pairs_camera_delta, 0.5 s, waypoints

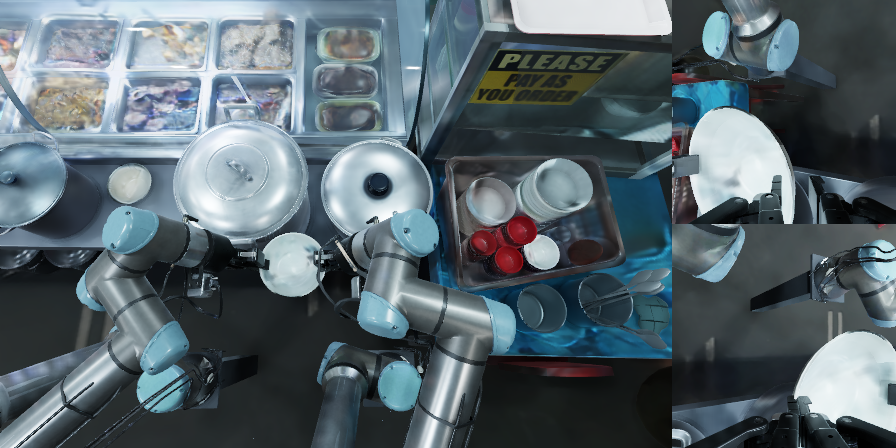R -26 95 823, -49 27 83, -87 -14 -47, 3. L -171 92 826, 52 27 81, -86 14 50, 26. Camera 1242, 0 -30 -95

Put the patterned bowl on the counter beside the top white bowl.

R: position x=+0 y=+0 z=+0 rotation rx=+0.0 ry=+0.0 rz=-0.1 grip=-3 | L: position x=+2 y=+2 z=+6 grip=-26
